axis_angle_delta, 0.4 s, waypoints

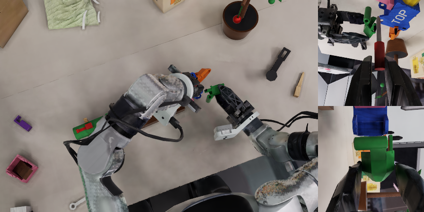R 300 -180 93, 93 36 2, -1 -2 100, 38. L 303 -107 186, 19 -59 -79, 91 40 -8, 12. Camera 66 65 940, 28 -10 -96, -33 -94 0

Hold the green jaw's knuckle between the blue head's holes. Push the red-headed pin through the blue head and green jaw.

right position: 0.0 0.0 0.0; gripper: 0.0
left position: 0.5 -1.1 0.5; rotation: 0.35 -0.70 -0.63 7.4; gripper: 0.0
